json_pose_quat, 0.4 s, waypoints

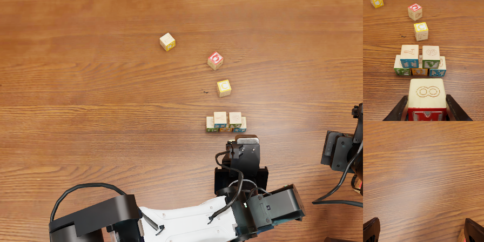R 239 -288 155, 56 -9 -82, -15 -99 0, 72. L 232 -69 115, 85 -1 -53, 0 -100 2, 30. Camera 12 33 907, 35 2 -94, -1 -100 -2
{"right": {"position": [0.239, -0.288, 0.155], "rotation": [0.024, 0.952, -0.073, 0.297], "gripper": 0.072}, "left": {"position": [0.232, -0.069, 0.115], "rotation": [0.009, 0.874, 0.005, 0.485], "gripper": 0.030}}

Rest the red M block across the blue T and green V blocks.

{"left": {"position": [0.290, -0.061, 0.127], "rotation": [-0.008, 0.812, -0.001, 0.583], "gripper": 0.016}}
